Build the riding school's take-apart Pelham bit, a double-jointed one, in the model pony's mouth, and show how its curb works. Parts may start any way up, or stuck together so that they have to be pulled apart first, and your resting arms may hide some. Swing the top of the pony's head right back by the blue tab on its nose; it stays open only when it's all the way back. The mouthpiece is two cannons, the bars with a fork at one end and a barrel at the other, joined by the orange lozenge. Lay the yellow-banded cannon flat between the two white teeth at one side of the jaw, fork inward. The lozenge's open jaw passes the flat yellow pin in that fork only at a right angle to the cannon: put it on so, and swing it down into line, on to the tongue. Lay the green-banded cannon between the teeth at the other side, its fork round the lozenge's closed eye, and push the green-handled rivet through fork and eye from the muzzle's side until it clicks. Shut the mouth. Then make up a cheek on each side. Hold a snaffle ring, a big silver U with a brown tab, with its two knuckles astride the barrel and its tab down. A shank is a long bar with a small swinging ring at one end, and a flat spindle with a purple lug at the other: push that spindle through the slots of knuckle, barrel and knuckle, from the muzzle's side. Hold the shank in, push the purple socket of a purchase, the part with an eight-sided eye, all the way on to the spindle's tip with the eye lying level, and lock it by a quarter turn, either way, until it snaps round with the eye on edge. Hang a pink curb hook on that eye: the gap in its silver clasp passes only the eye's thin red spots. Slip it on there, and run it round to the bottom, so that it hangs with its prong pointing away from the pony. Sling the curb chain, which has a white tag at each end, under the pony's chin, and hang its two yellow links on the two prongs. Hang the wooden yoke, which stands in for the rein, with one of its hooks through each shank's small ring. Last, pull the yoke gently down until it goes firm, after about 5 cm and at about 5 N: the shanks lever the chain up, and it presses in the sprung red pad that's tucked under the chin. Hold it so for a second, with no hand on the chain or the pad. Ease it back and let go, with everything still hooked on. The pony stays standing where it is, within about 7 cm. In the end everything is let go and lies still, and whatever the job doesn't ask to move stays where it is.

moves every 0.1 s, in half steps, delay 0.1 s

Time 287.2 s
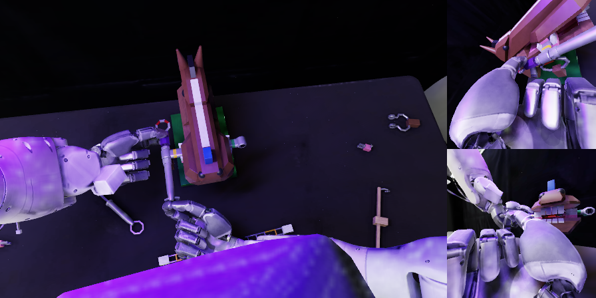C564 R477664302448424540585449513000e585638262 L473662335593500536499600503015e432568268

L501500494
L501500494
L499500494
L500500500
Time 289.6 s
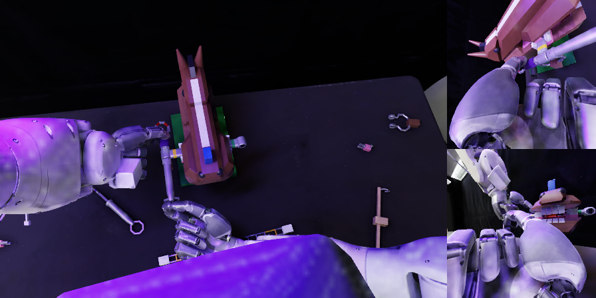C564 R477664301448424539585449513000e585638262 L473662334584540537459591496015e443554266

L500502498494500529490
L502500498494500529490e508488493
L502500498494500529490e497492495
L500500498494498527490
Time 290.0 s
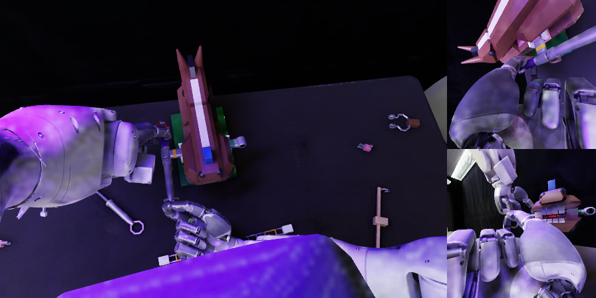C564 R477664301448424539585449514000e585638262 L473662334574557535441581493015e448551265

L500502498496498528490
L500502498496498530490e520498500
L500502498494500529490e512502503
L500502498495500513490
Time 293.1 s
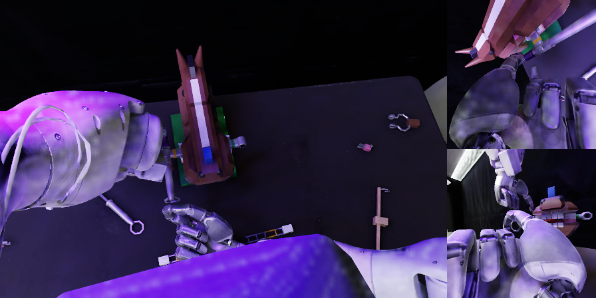C564 R478661299448424540585449513000e587637262 L468656331554578532421560488028e452544261

Le481504502
hold
hold
Le500500500
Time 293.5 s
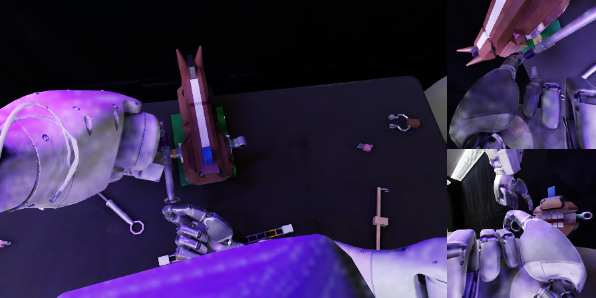C564 R478661299448424540585449513000e587637262 L468656331554578532421560488028e449544260

L496500501500502502500e496500499
L491498502500506502500e492500498
L487498503502508502500e490500498
L483498504503508505500e486500499
L479496504503510507500e482500498
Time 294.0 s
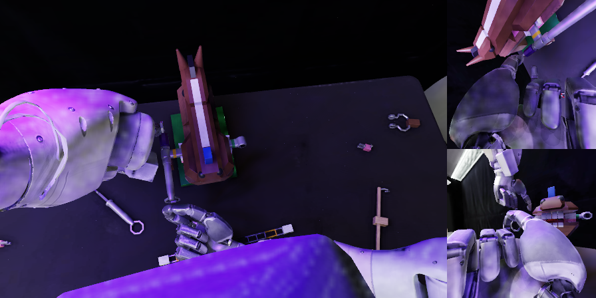C564 R478661299448424540585449513000e587637261 L466656331554578531420559491028e448544260

L474496505503512507500e480500498
L471498504503514507500e476500497
L468498505504514509500e474502496
L464498505504516509500e473502494
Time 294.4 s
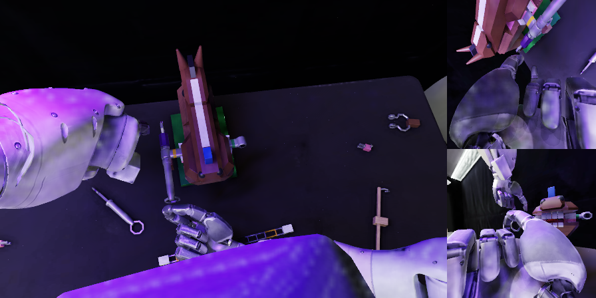C564 R478661299448424540585449513000e587637261 L461655332553580527416555500028e444544260

L461498502504518509500e469502493
L459498499504520511500e467502493
L457500499503520513500e467504491
L455502498503520513500e465506490
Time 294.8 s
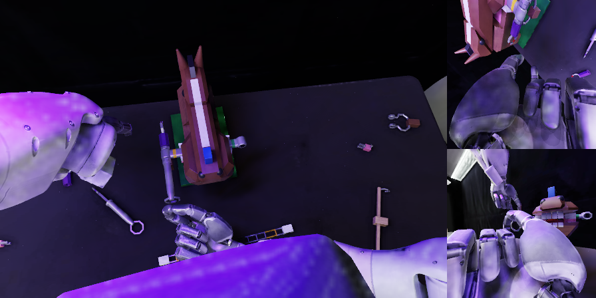C564 R478661299448424540585449513000e587637261 L453654333550584523413547514028e437544258

L454504496501522513500e463506490
L450504493501524515500e462506488
L449506491503524515500e460506485
L450508487501524515500e460508485
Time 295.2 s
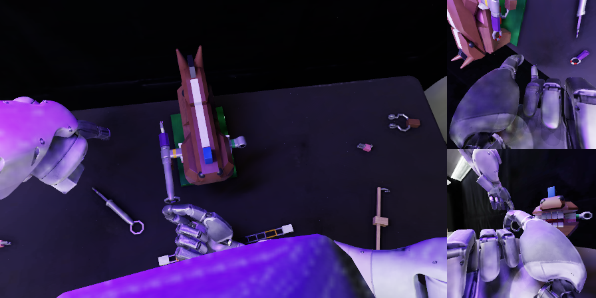C564 R478661299448424540585449513000e587637261 L441655332542589515413536533028e429546256

L448510485501524516500e461508483
L447512482501524516500e461510483
L447512480499526516500e459512481
L447514478498526518500e460512479
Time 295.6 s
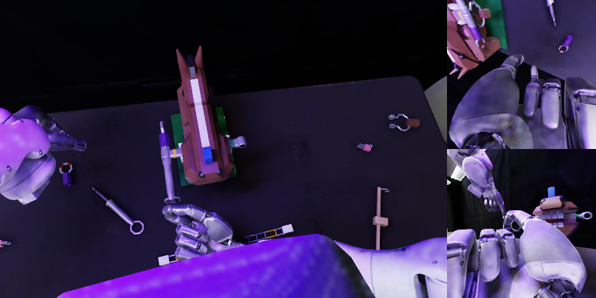C564 R478661299448424540585449513000e587637261 L429657328533594508417525550028e420548252

L446516476498526518500e462514479
L447518472498526518500e462514477
L449520471498526518500e462516475
L449520471496526518500e462516475
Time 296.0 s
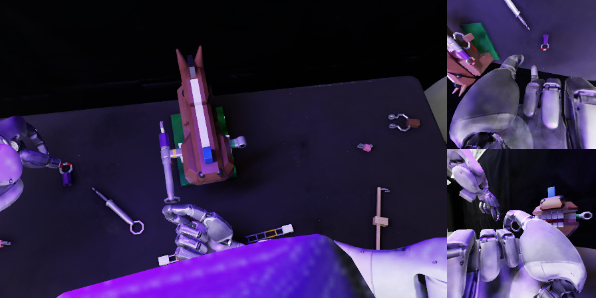C564 R478661299448424540585449513000e587637261 L417661323519598501426514566028e412551247

L450522469496524518500e465518474
L452522467496524520500e467518474
L454524466496524520500e469518475
L454524466496524518500e469518473
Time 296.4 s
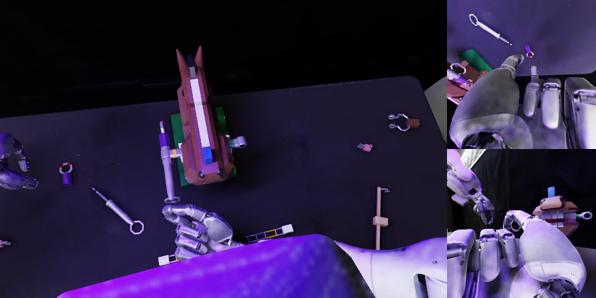C564 R478661299448424540585449513000e587637261 L406666316504600495439506579028e404555242

L457524464496524518500e469520471
L461524465496522518500e471520471
L463522465494522517500e475518472
L464522466494522517500e477518473
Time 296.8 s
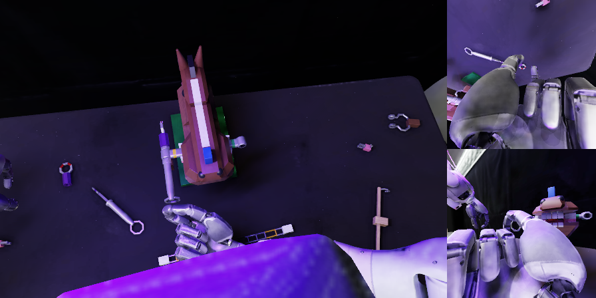C564 R478661299448424540585449513000e587637261 L397671308489599492454502589028e398559236

L466522468497520516500e477520473
L468522468497520514500e479518473
L472520469497520514500e483518476
L475518472497518514500e485518476
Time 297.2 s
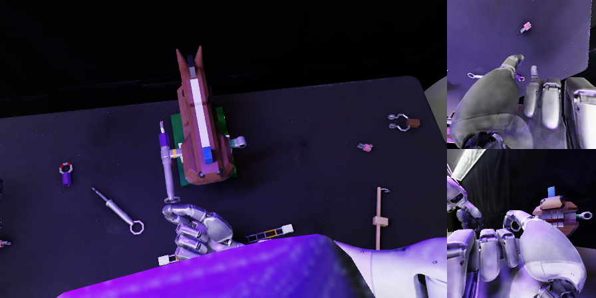C564 R478661299448424540585449513000e587637261 L390675301475597492470500595028e393563230

L479518475497516514500e484518478
L480516477497514512500e486516479
L482514478497514512500e488514481
L486514481498512510500e489514483
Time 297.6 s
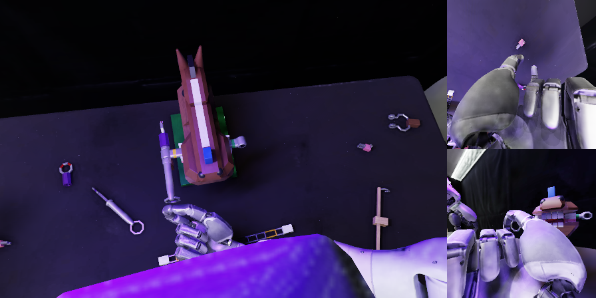C564 R478661299448424540585449513000e587637261 L385679296464593494482499598028e390566226

L487512483498510508500e491512484
L489510485498510508500e493510486
L492508490499508506500e494508489
L494506490499506504500e496508491
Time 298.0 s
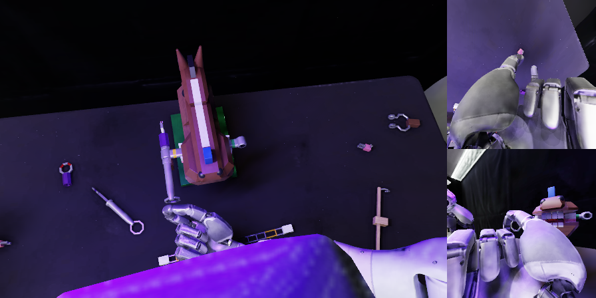C564 R478661299448424540585449513000e587637261 L382681292458591496490500599028e389568223

L495506493499504504500e497506493
L498504498e498504498
Le498500498
hold
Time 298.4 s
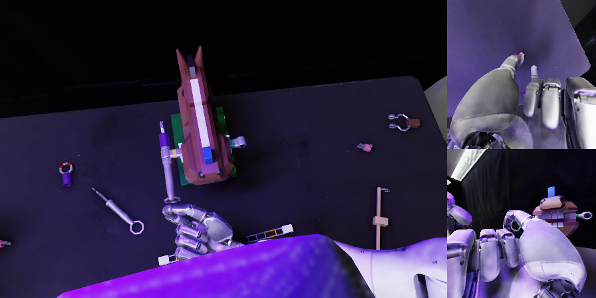C564 R478661299448424540585449513000e587637261 L381682291456590496492501600028e388569222

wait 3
L500506500
L500512500
L500514500
L500512500
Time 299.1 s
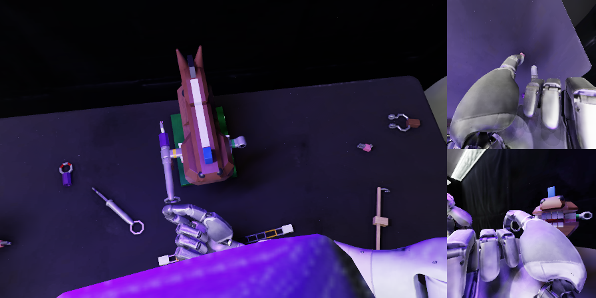C564 R478661299448424540585449513000e587637261 L381684291456590496492500600028e388570222

L500512500
L500510500
L502510500
L502508500
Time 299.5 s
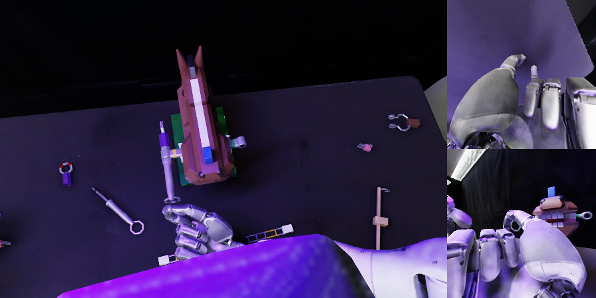C564 R478661299448424540585449513000e587637261 L381686291456590496492500600028e388572224

L500508500e495510493
L500506500e495512493
L500508498
L500506500
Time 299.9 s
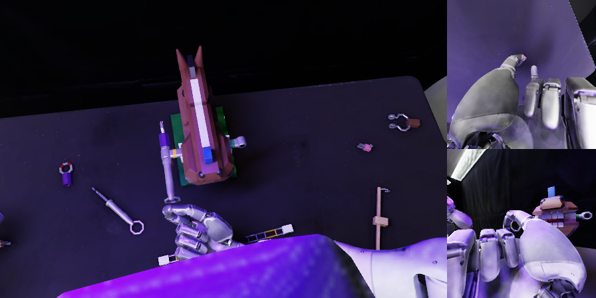C564 R478661299448424540585449513000e587637261 L381688291456590496492500600028e388574224

L500506500
L502506500
L502506500
L500506500
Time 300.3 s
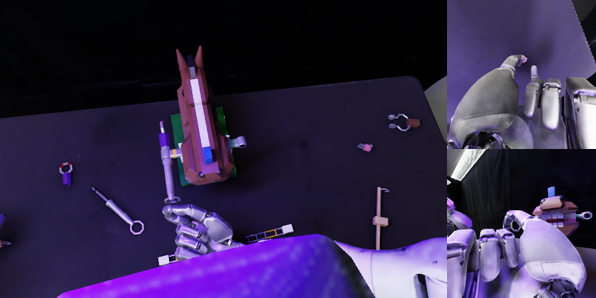C564 R478661299448424540585449513000e587637261 L381689291456590496492500600028e388574224

L500506500
L500508500
L502506500e497510493
Le496508491
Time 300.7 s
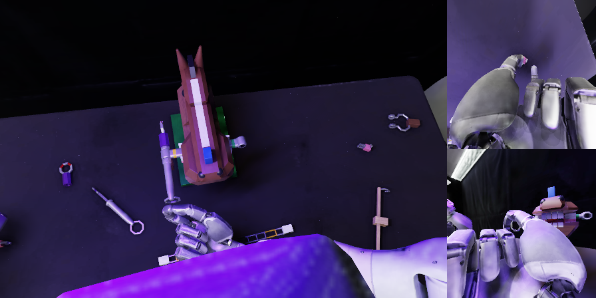C564 R478661299448424540585449513000e587637261 L381691291456590496492500600028e388575225

hold
hold
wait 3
L500502500
L500506500
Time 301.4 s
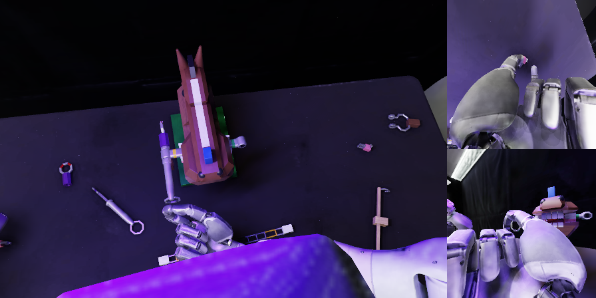C564 R478661299448424540585449513000e587637261 L381691291456590496492500600028e388576225

L500508500
L500506500
L500506500
L500506500
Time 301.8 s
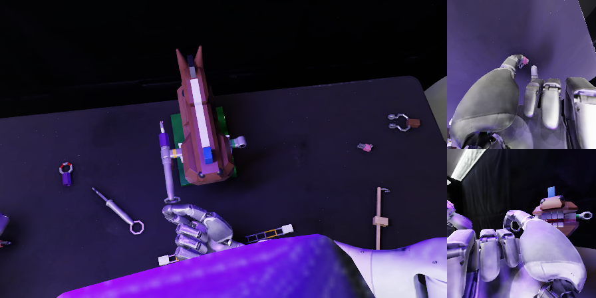C564 R478661299448424540585449513000e587637261 L381692291456590496492500600028e388577225

L500506500
L500508500
L502508500e497512495
L502506500e495512493
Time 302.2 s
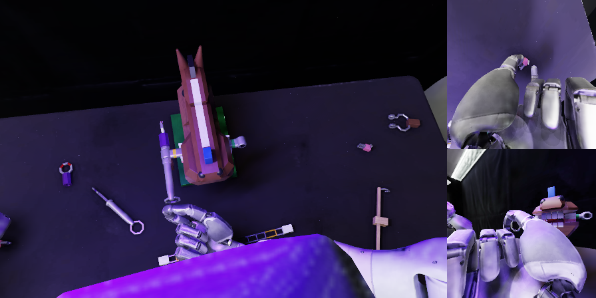C564 R478661299448424540585449513000e587637261 L381694291456590496492500600028e388578226

L498508498
L498508500
L500506500
L502506500
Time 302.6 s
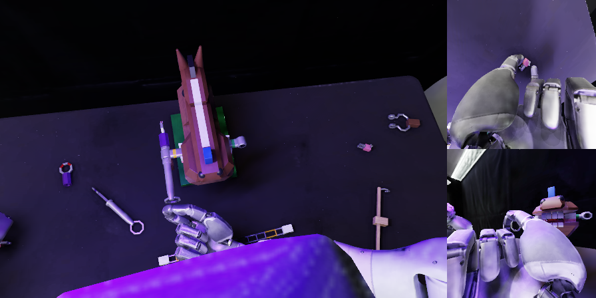C564 R478661299448424540585449513000e587637261 L381695291456590496492500600028e388579226

L500506500500502500491
L500506500500502500491
L500508500
L500508502
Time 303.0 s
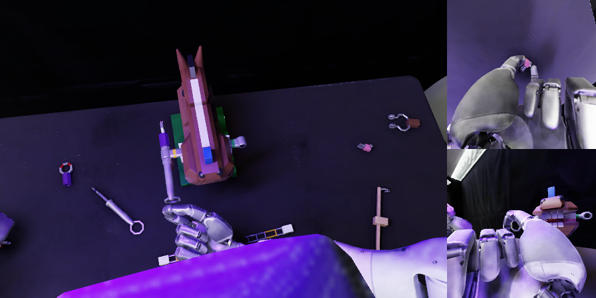C564 R478661299448424540585449513000e587637261 L382697291456590496493501600021e388580227

L500506500e497510493
L500506500e496510491
L498506498
L500504500
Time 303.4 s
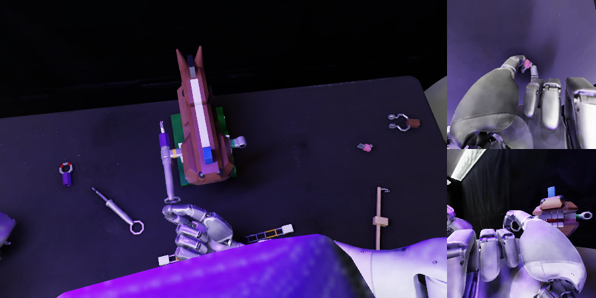C564 R478661299448424540585449513000e587637261 L382698291456590497493500600021e388582227

L500504500500500500494
L500504500500500500494
hold
hold
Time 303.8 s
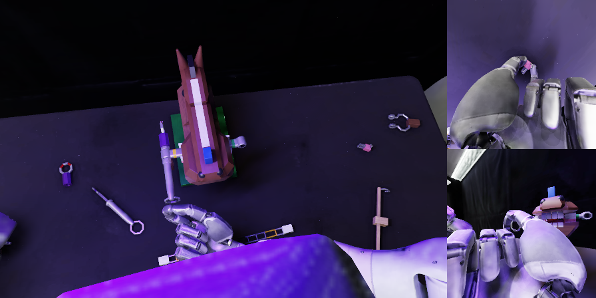C564 R478661299448424540585449513000e587637261 L382699291456590496493501600015e388582227

hold
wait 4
L500500500500500500486
L500500500500500500486
L500500500500500500494
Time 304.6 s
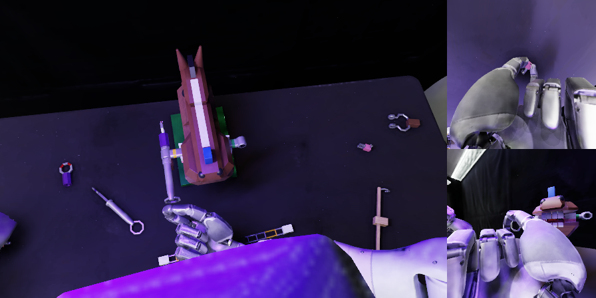C564 R478661299448424540585449513000e587637261 L382699291456590496493501600008e388582227

L500500500500500500494
L500500500500500500494
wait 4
L500482500
L500464500
L498460500
L498460500
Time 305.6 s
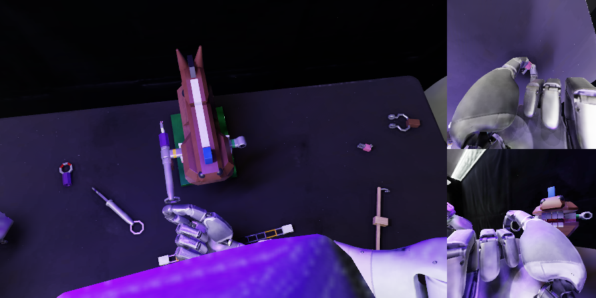C564 R478661299448424540585449513000e587637261 L382694291456590496493501600008e387580223

L500478502
L500494502
hold
hold
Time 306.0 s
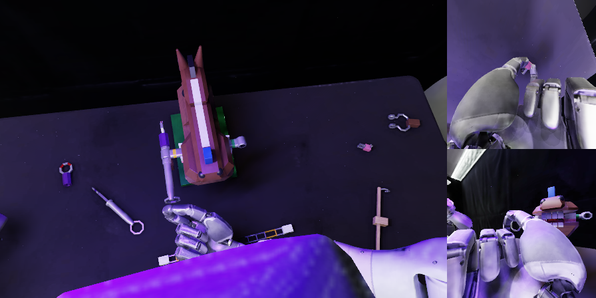C564 R478661299448424540585449513000e587637261 L382690291456590497493500600008e386579220

hold
L505500503500500498494e500502500
L521500515504500493494e500508502
L540498531509498488494e500516502
L552494542512496484494e498522500
L556488545512494480494e498526498
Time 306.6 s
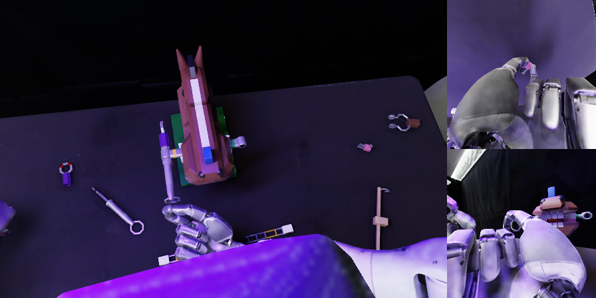C564 R478661299448424540585449513000e587637261 L386689295461592500493497600008e386580220

L554484544512494480494e499524496
L548482541512494480494e499524496
L540482533512494482494e499520494
L527484524509494488494e499514496
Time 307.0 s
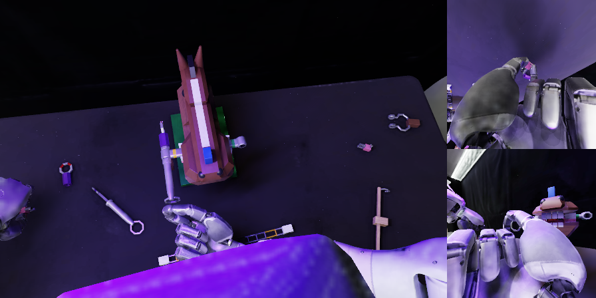C564 R478661299448424540585449513000e587637261 L398686305475596508487489599008e386586219

L513490515506496493494e498508498
L505496505e500504498
hold
hold
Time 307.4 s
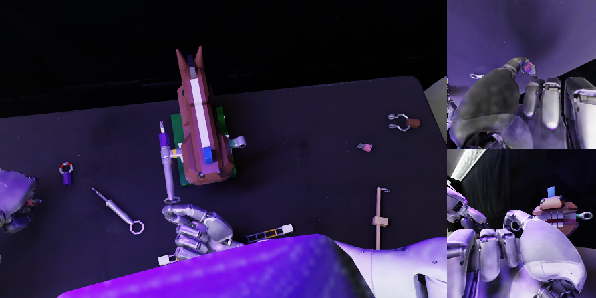C564 R478661299448424540585449513000e587637261 L402683309481597512484485598008e385588219

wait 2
L503498507500502498494e501502504
L518496522503506495494e503506513
L542494544508512490494e507512526
L564490563511518486494e512518537
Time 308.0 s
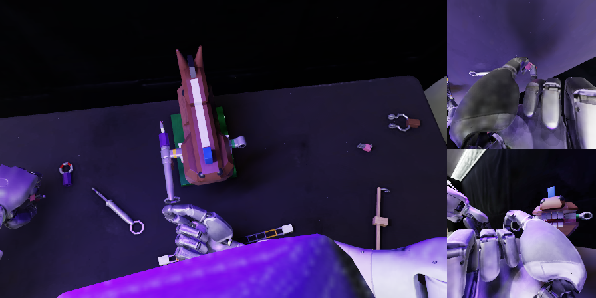C564 R478661299448424540585449513000e587637261 L405683312484598514487483598008e386589221

L586486574514524481494e516528547
L606484578518526475494e522538550
L622484578521528470494e528548551
L633482574522528466494e533560548
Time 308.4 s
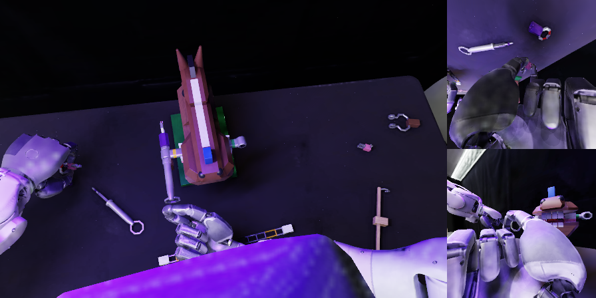C564 R478661299448424540585449513000e587637261 L422680327500597526499474597008e389594229

L635478564523526462494e538568541
L628476552523522458494e542574534
L614478541523516458494e546578522
L596482531523510460494e548578513
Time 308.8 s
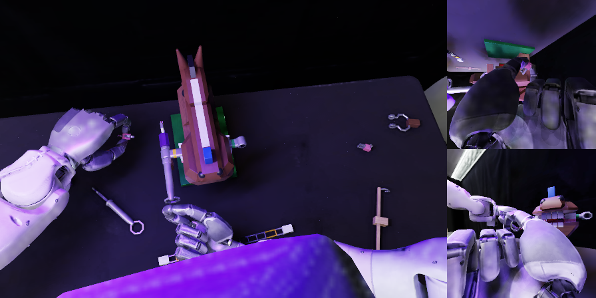C564 R478661299448424540585449513000e587637261 L450674342533585540507456589008e397609238

L573486522520506463494e548574504
L550492513517502467494e546568496
L533500507515498470494e543560491
L520506502509494475494e535548489
